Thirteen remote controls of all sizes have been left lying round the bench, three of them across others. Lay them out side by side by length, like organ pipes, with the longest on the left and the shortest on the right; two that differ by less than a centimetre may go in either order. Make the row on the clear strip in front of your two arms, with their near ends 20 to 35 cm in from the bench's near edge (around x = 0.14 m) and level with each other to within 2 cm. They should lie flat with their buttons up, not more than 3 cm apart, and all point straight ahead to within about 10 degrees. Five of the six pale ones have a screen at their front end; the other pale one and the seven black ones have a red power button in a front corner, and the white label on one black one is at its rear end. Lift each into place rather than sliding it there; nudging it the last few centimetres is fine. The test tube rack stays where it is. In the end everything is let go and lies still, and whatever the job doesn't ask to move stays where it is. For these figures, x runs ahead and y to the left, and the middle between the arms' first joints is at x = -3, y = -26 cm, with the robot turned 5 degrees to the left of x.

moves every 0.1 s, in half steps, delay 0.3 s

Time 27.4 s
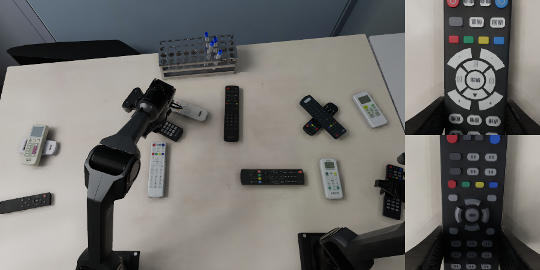C566 R632720299503599515595502469046 L452719357484599507548502587046

R504492504502500496490 L502500500
R509478505 L502488502502500498490
R505448509 L502462500
R501420512 L502436498502504498490
R480408534502498496490 L497424488502512498490
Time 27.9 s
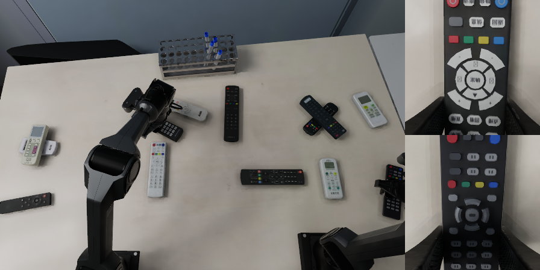C566 R632720299503599515595502469046 L452719357484599507549502587046

R458414553503496494490 L495420477502522498490
R425440576500492496490 L490442465500532498490
R403462587500492496490 L486470450498538500490
R385478589500490496490 L486488448500542498490
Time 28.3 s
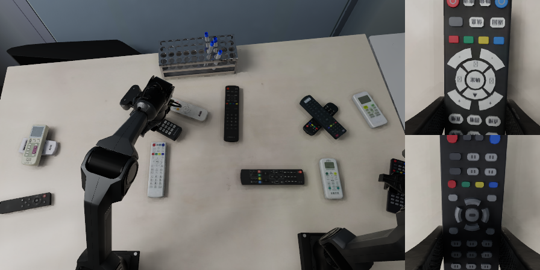C566 R630711302503599516595502469046 L452712356484598508551501586046

R377482586502490496490 L487492452502544496490
R366484577502490496490 L489488456504544496490
R359486568502488496490 L489486456504544496490
R350486557502488496490 L489486456504544496490
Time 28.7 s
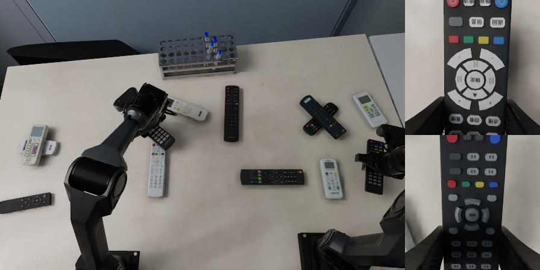C566 R612706316502599515597502476046 L449708347485599508567504574046

R347486551504488496490 L487488456504544496490
R342484542504488496490 L487490456504544496490
R339484534506488497490 L489490454504544496490
R337488519504488498490 L489490454504542496490
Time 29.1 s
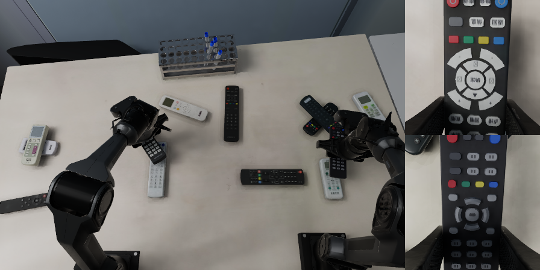C566 R588706326501599514599501484046 L446708339488599511583504556046

R334488509502490498490 L489488456504542496490
R332488494502490498490 L489490456504542496490
R333488482502492498490 L489490456504542496490
R335488467504494498490 L489496456504542496490
